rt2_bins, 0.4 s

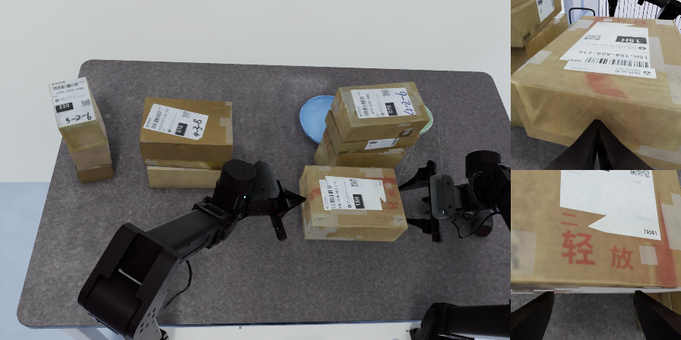R 265 -253 159, 29 62 -73, 95 -9 30, 64. L 279 -26 163, 18 -94 -29, -98 -19 0, 0. Camera -116 189 911, 53 -14 -84, -8 -99 11

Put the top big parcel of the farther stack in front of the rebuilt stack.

0 130 107 105 128 127 130 73 127 107 105 123 129 121 255
